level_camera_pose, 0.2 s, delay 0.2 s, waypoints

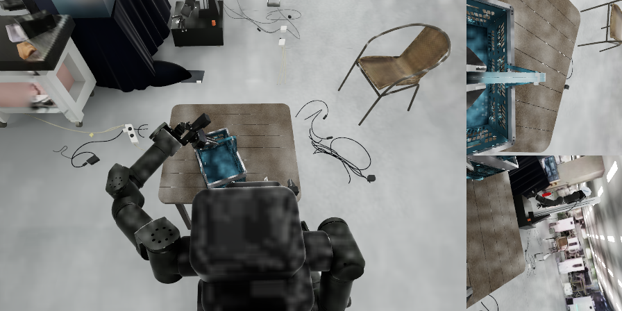R 179 1154 605, -7 9 99, 97 22 5, 107. L -113 1074 744, 66 72 23, 34 0 -94, 12. Camera 1356, -2 85 53, 100 2 0
R545789401493509599597522505107 L472768436566572523534500406012

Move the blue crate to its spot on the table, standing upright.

L466773434566571523534500406000
